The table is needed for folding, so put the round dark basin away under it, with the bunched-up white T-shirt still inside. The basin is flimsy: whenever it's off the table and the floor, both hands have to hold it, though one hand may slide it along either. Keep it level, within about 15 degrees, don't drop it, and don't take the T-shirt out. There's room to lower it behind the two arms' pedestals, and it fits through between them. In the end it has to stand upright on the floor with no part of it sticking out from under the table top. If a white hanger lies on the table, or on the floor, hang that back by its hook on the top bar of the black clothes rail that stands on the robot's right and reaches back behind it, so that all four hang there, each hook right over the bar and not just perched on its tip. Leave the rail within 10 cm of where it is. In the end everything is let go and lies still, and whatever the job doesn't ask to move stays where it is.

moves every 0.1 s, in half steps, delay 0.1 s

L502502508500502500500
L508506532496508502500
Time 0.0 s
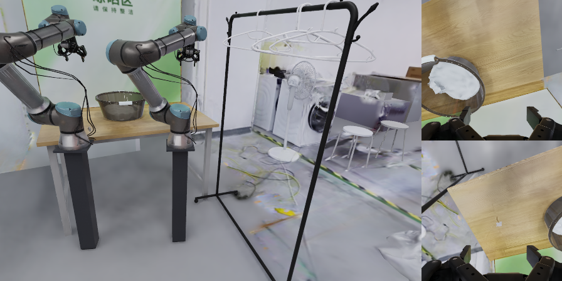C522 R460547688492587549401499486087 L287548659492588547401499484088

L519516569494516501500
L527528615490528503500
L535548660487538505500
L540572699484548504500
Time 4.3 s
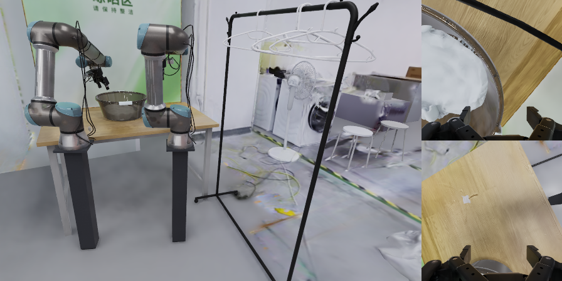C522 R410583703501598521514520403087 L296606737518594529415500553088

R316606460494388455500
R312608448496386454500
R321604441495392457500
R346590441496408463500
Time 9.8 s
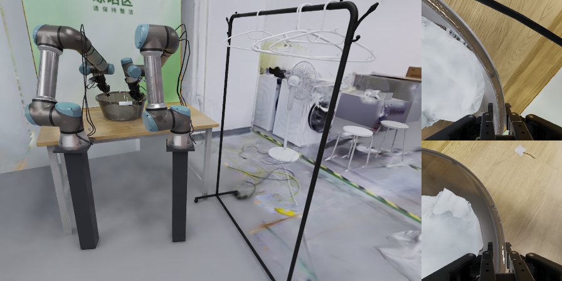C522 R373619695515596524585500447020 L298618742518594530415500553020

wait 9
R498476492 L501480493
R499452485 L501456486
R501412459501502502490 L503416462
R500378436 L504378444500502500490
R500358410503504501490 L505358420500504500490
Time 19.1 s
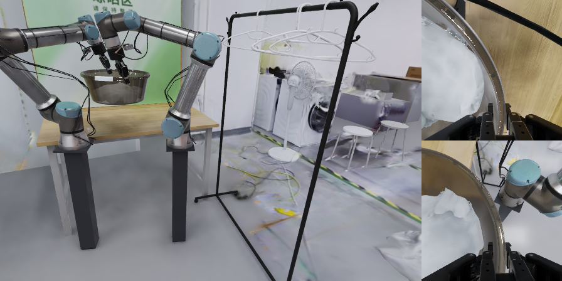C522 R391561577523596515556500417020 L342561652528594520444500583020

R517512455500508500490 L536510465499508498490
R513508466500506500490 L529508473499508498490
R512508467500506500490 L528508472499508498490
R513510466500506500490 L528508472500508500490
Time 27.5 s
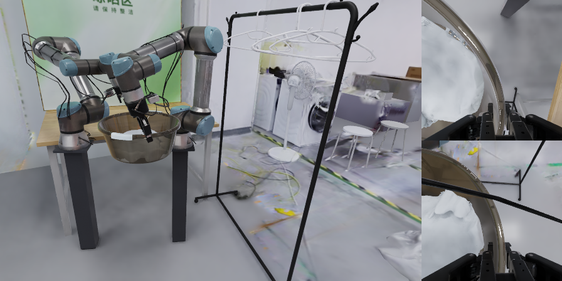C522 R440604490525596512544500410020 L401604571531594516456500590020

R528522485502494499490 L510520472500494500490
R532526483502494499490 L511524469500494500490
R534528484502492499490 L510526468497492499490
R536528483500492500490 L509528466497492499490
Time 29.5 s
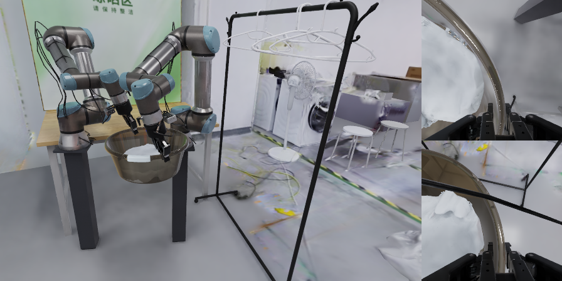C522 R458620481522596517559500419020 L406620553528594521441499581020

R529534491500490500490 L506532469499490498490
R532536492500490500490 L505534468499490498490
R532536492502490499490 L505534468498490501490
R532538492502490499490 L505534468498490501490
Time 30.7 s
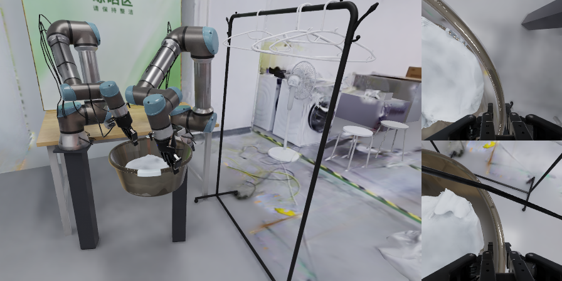C522 R467632478520596519568500426020 L408632544525594524432499573020

R528540497500490500490 L502538470500490500490
R527540495502490499490 L504538469500490500490
R521532498502492499490 L503530476500492500490
R519532497502492499490 L501530477498492501490
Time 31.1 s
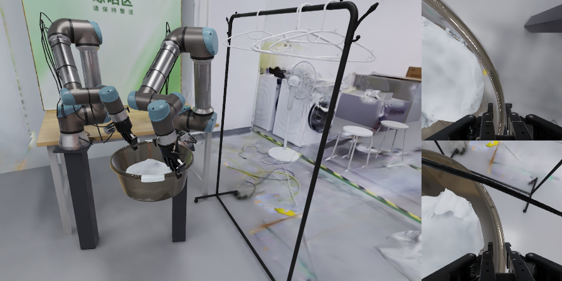C522 R470637477520596520571500429020 L408637540525594525429500570020

R518534500500492500490 L501532477498492501490
R520536499500490500490 L501536477498492501490
R521540500500490500490 L500540475500492500490
R521542500500490500490 L500540475500492500490
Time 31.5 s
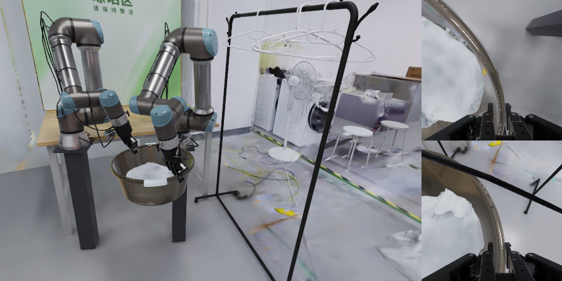C522 R473641477519596521573500432020 L408641538523594526427500568020

R521542500500490500490 L500542475500492500490
R520542499500490500490 L500542475500490500490
R520544499500490500490 L501542472500490500490
R515534499500492500490 L500532479500492500490
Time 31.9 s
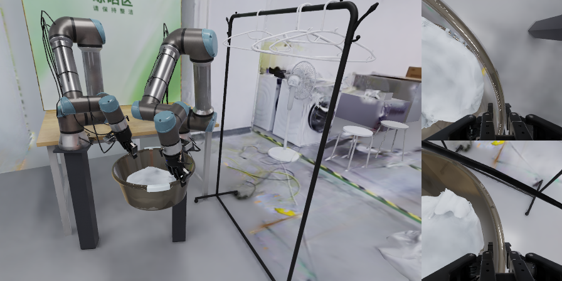C522 R475646477518596521576500435020 L408646535522594527424499565020

R513534500500494500490 L500532479499492498490
R513534500500494500490 L500534482499494498490
R514538501500492500490 L499538480497494499490
R514542501500492500490 L499542480498492501490
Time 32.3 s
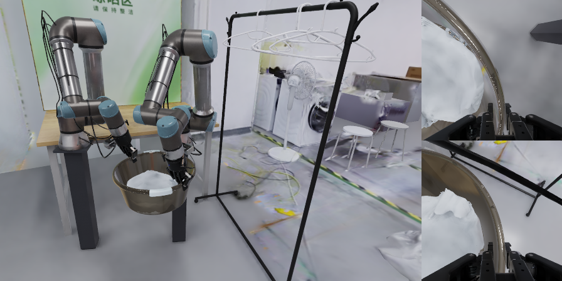C522 R477651476517596522578500437020 L408650533522594528422500563020

R514544504500492500490 L499544480498492501490
R514546504500492500490 L498544479500492500490
R515546503500492500490 L498544479500492500490
R514546501500492500490 L498544479500492500490
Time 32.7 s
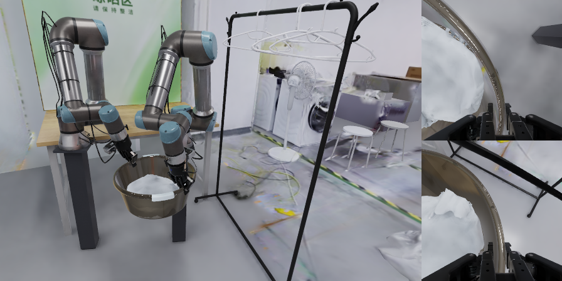C522 R478656477517596522580500440020 L408656531521594528420500560020

R513536502502494499490 L498534483500494500490
R510536502502494499490 L498534483500494500490
R509536504502494499490 L496536484500494500490
R509540504500494500490 L496540484500494500490
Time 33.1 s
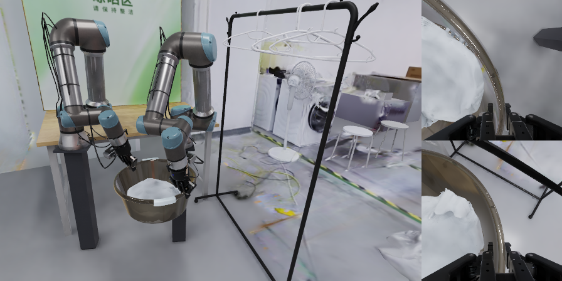C522 R479661477516596523581500442020 L407660529520594529418500558020

R509544504500492500490 L496544484498494501490
R510546506500492500490 L495546482498494501490
R510546506500492500490 L495546482498492501490
R510546506500492500490 L495546482500492500490
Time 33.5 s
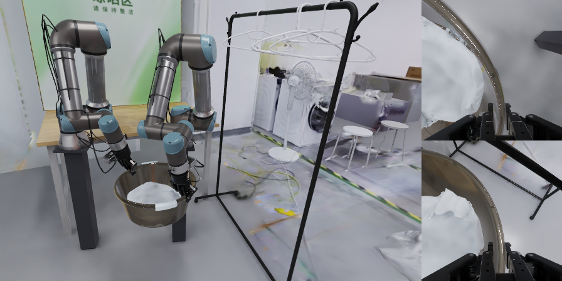C522 R480666477515596523583500444020 L407666527519594529417500556020

R508546507500492500490 L495546482500492500490
R507536505 L495536487
R505536504 L495536487
R505538504500496500490 L496538488500496500490
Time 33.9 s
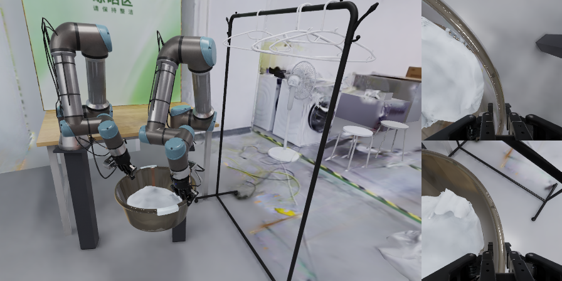C522 R481671478514596524585500447020 L406671525518594530415500553020

R505542504500494500490 L493542488500494500490
R504544507500494500490 L493544488
R504546507500494500490 L493546488498494501490
R505548509500494500490 L493546488498494501490
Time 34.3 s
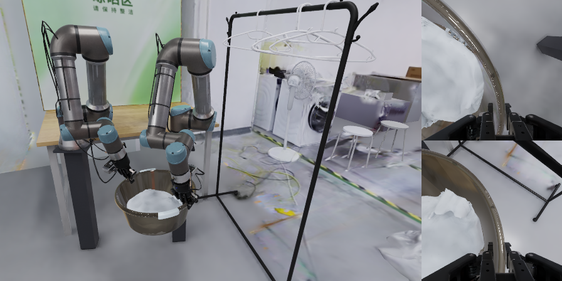C522 R481676478514596524586500449020 L405676524518594530414500551020

R505548509500494500490 L493548488498494501490
R505548509502494499490 L493548488500494500490
R504536507 L494538489
R504538507502494499490 L494538489500496500490
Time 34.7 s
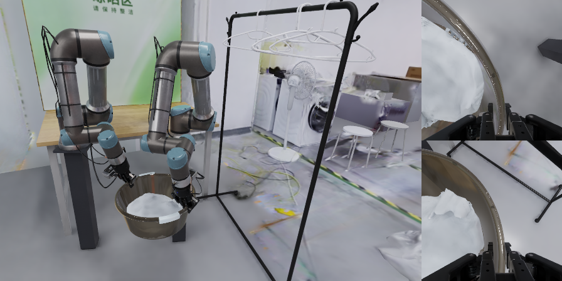C522 R482682479513596524587500451020 L405681523517594531413500549020

R504538507 L494538489500496500490
R502542508 L493542490500494500490
R502544508500494500490 L493544490
R502546508 L493546490498494501490
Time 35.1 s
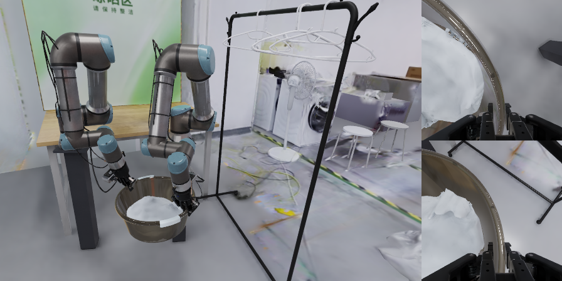C522 R482686480513596525588500452020 L404686522516594531412499547020

R500548509500494500490 L493548490
R500548509500494500490 L493548490497494499490
R501548511500494500490 L491548491
R502538508 L494538492
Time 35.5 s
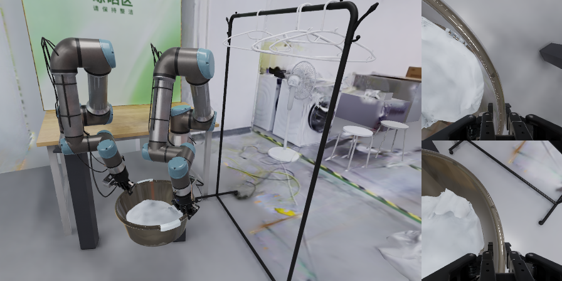C522 R482692481512596525589501454020 L403692522515594531411500545020

R500538509 L494538492500496500490
R500538509500496500490 L492538493
R500542509 L492542493500494500490
R498546510500494500490 L492544493
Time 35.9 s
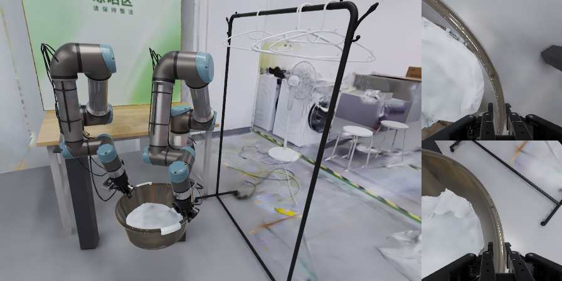C522 R482697482512596525590501456020 L402697521515594531410500544020

R499548512 L490546494
R499548512 L490548494500494500490
R499548512500494500490 L490548494
R499548512 L490550494
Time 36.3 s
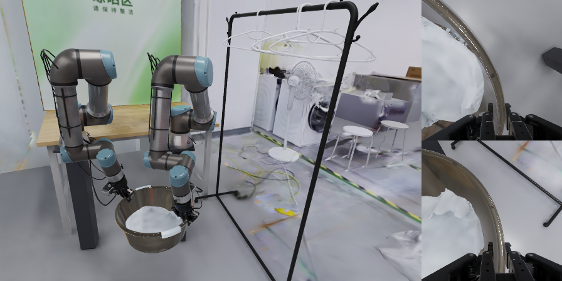C522 R481702483511596525591501458020 L401702520515594532409500542020

R500536509 L493538495
R498538508502496499490 L493538495500496500490
R498538508 L491538496
R498542508502496499490 L490542494498496501490
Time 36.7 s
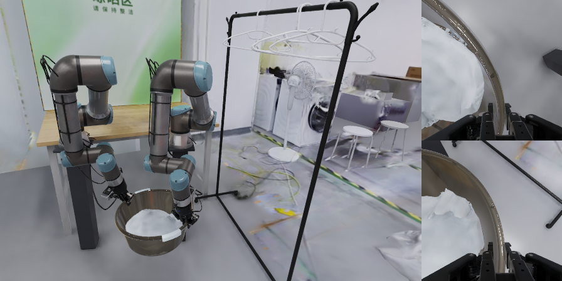C522 R481707484511596526591501460020 L400707520514594532409500540020

R497544511 L488546495498496501490
R497546511500496500490 L488548495498496501490
R497548511 L489548497500494500490
R497548511500496500490 L489548497
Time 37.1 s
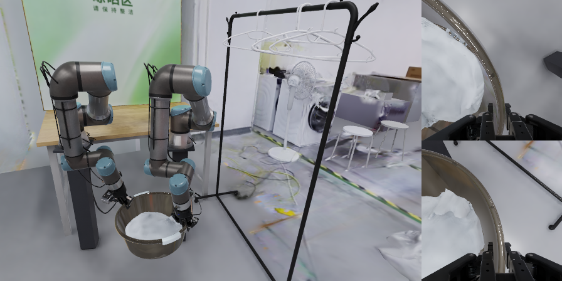C522 R481713485510596526592501461020 L399712520514594532408500539020

R497548511500496500490 L489548497
R498536508 L492538498
R498536508499496498490 L492538498500496500490
R496538509 L490538498
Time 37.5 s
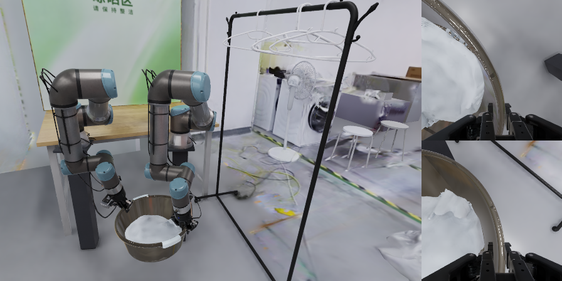C522 R480718487510596526593501462020 L398718520513594533407500537020

R496542509499496498490 L490542498
R494544510 L490544498498496501490
R494546510500496500490 L490546498
R494548510 L488548499498496501490
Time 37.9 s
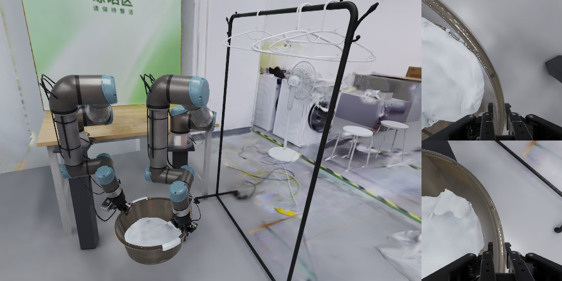C522 R479723488510596526593500464020 L397723520513594533407500536020

R495548512500496500490 L487548498
R495548512 L487548498500496500490
R496536509 L490538498
R496536509500496500490 L490538498
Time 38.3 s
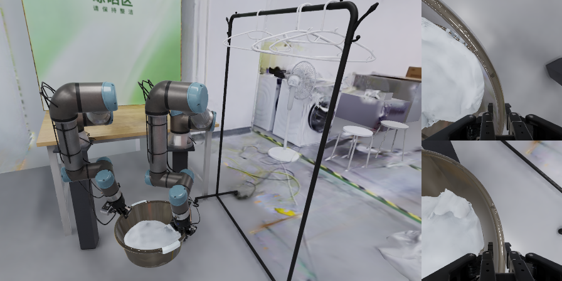C522 R479729489509596526594500465020 L396728520512594533406500535020

R496538509 L490538498501496502490
R495542512 L490542498
R495544512500496500490 L489544501
R495546512 L489546501500496500490
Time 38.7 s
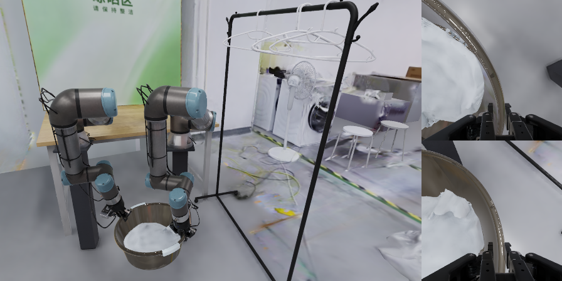C522 R478733491509596526594501467020 L395733520512594533406500533020

R495546512500496500490 L489548501
R493548513 L488548502500496500490
R493548513500496500490 L487548500
R496536509 L489538501
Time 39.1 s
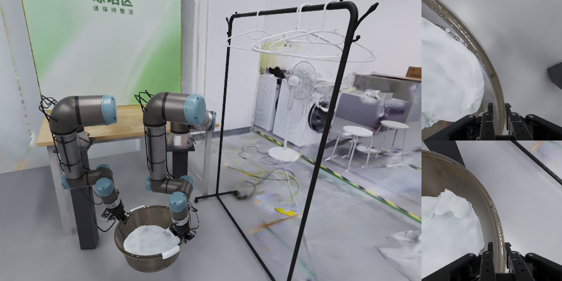C522 R477739492508596527595501468020 L393738520511594533405500532020

R496536509 L491538500498496501490
R496538509502496499490 L489538501
R494540510 L489542501
R494544510 L488544502500496500490
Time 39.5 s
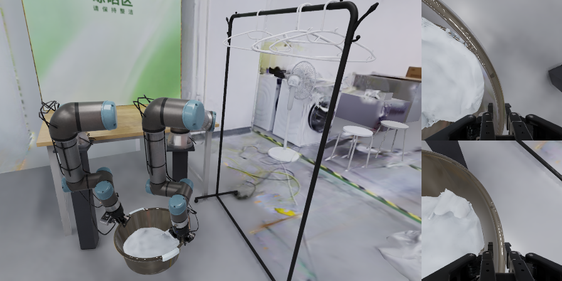C522 R476743493508596527595501469020 L392743520511594533405500531020

R493546513 L488546502
R493546513500496500490 L488548502
R493548513 L488548502500496500490
R493548513 L488548502
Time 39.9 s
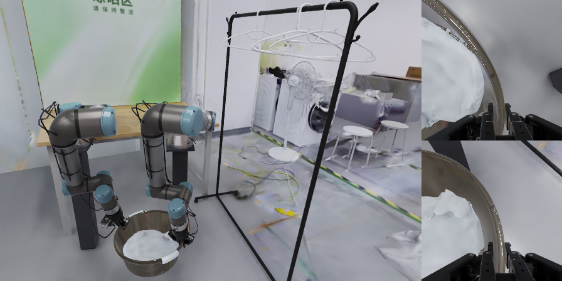C522 R476749495508596527596501471020 L391748521511594533404500529020

R496536509 L489538501
R496536509502498499490 L490538503501498502490
R496538509 L490538503503498501490
R495542512504498498490 L490542503
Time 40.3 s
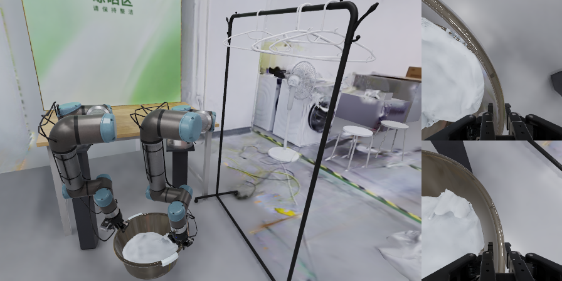C522 R475754496507596527596501472020 L390753521510594534404501528020

R493544513 L488544504503496501490
R493546513504496498490 L488546504
R494546514 L488548504504496500490
R494548514 L488548504
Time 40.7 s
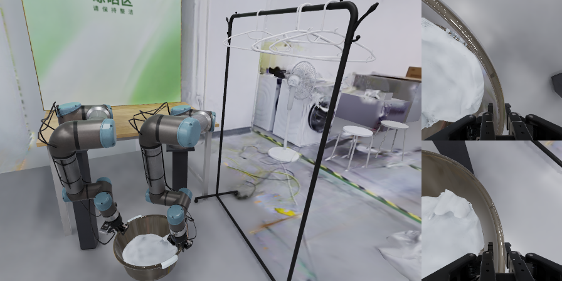C522 R474759498507596529596501473020 L389758522510593535404500527020

R494548514504496498490 L488548504
R494536510 L490538503
R496536509 L490538503504498500490
R494538510504498498490 L490538503
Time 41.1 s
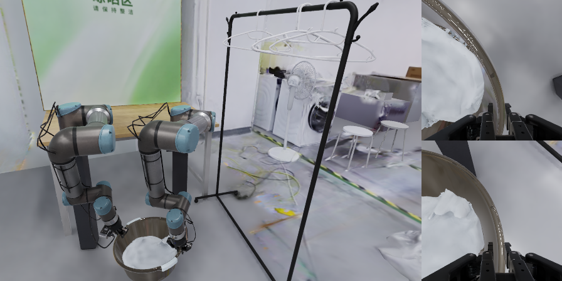C522 R473764499507595530597501474020 L388764522510593536403500526020

R495542512 L488542504504496500490
R495544512505498497490 L489544506
R493546513505498497490 L489546506504496500490
R493548513505498497490 L489548506504498500490
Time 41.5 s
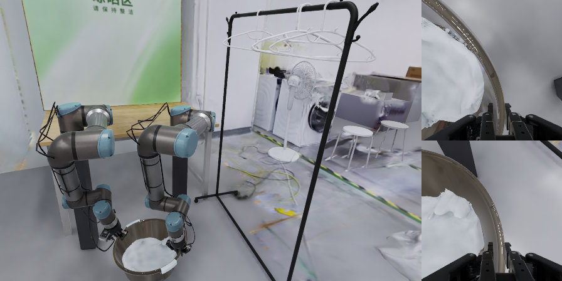C522 R472769500508595531597501475020 L387769522510592538403500525020

R494548514506498499490 L489548506506498499490
R494548514506498499490 L489548506506498499490
R497536511 L491538505
R497536511 L491538505
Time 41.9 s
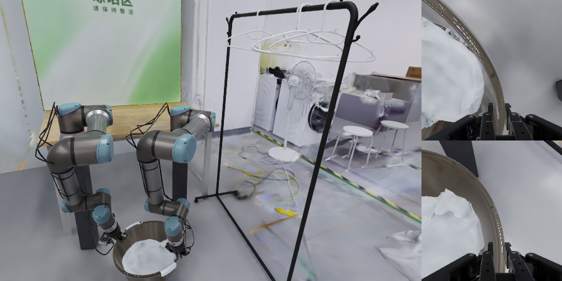C522 R471774502508594533597501476020 L386774523510591540403500524020

R496538509 L492538502
R497542511504498498490 L490542503502498499490
R497544511 L490544503
R497544511 L490544503
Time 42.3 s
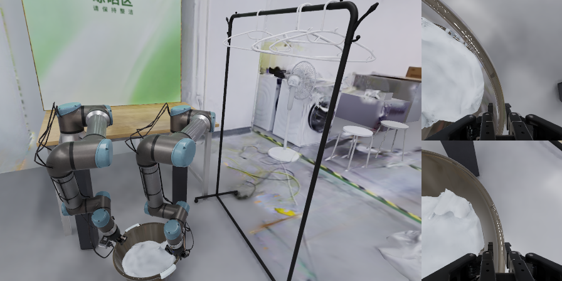C522 R470779503508594534597501476020 L385779524510591541403500524020

R497542511 L493542504503498501490
R498540510504498498490 L493540504
R498536510 L493536504
R498532508 L493532504503498501490
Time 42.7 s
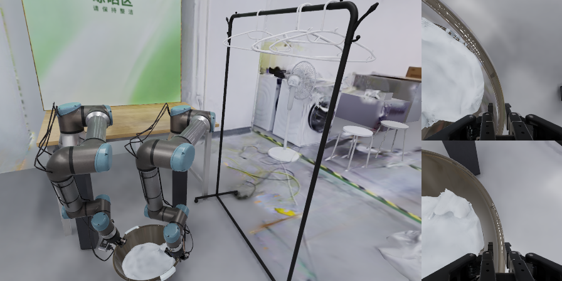C522 R470784504508593535597501477020 L384784524510590542403500523020

R498528508 L492530502
R498524505 L494526501
R500522504 L494524501
R499520503 L496522500
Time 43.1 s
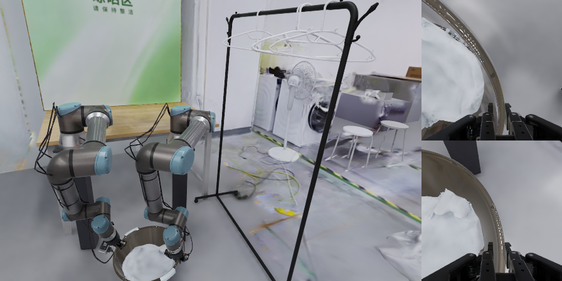C522 R469788505508593536597500478020 L383787524510590542403500522020

R499520503 L496520502
R501518502 L496518502
R502516504 L496516502
R501516502 L497514499
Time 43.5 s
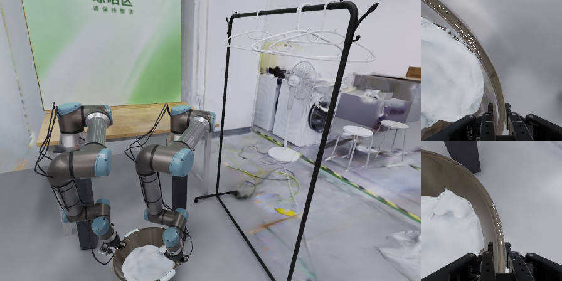C522 R469790505508593536597500478020 L383790525510590543402500522020

R501514502 L497514499
R501512502 L497512499
R501512502 L497512499
R501510502 L497510499
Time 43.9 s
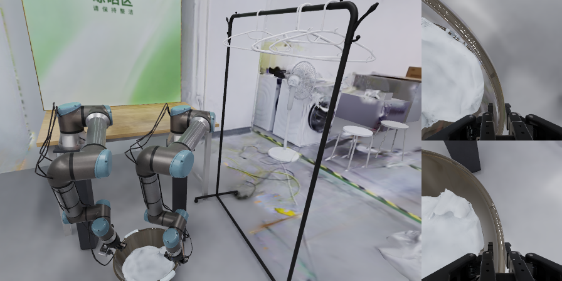C522 R469791505508593536597501478020 L383791525510590543402500522020

R501510502 L497510499
R502508504 L497510499
R502508504 L498510501
R502508504 L498510501
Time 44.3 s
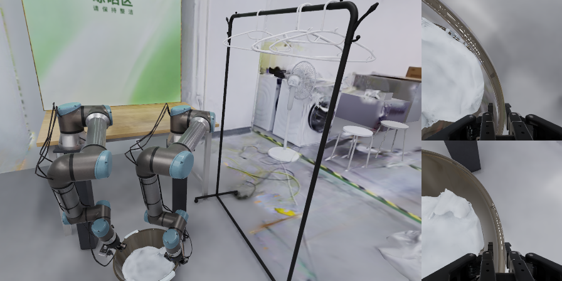C522 R469793505508593536597500478020 L383792525510590543402500522020

R502510504 L497510499
R501510502 L497510499
R501510502 L497510499
R501510502 L497510499
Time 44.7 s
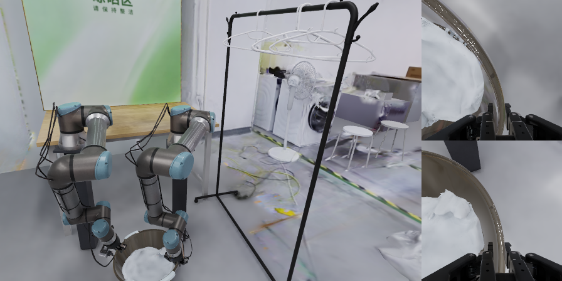C522 R469794506508593536597500478020 L383793525510590543402500522020

R501508502 L497508499
R503506501 L497506499
L497504499
hold
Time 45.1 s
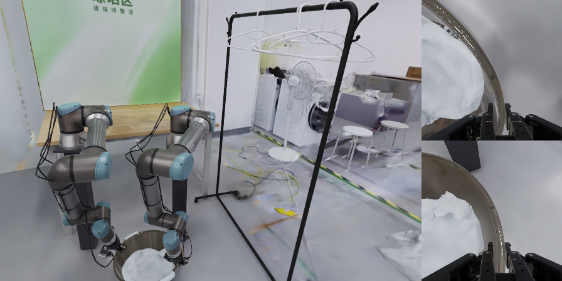C522 R469795506508593536597500478020 L383794525510590543402500522020

hold
hold
hold
R503500501502498499540
R503500501502498499540
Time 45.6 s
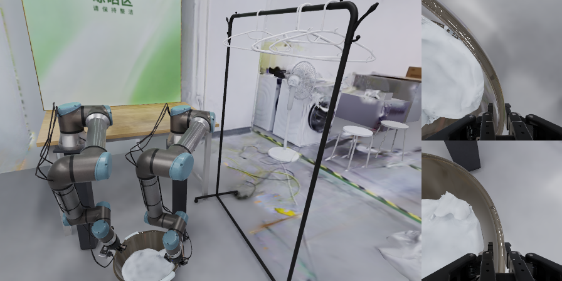C522 R469795505508593536597500478020 L383794525510590543402500522020

R503500501502498499540
R503500501502500499540
R502500499500500500540
R500500500500500500526
